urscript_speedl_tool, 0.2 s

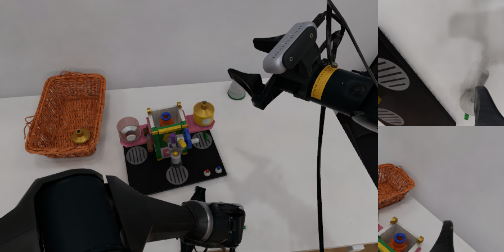R 106 313 386, -67 24 70, 62 -34 71, 67. L -11 644 210, -27 90 35, -26 28 -92, 23. Camera 695, 0 80 60, 100 0 0

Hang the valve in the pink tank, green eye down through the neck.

speedl(in_tool([0.000, 0.000, 0.000, 0.00, 0.00, 0.00]), a=5) # right
rq_move(85) # right
speedl(in_tool([0.001, 0.000, 0.045, 0.00, 0.00, 0.00]), a=5) # left
rq_move(196) # left
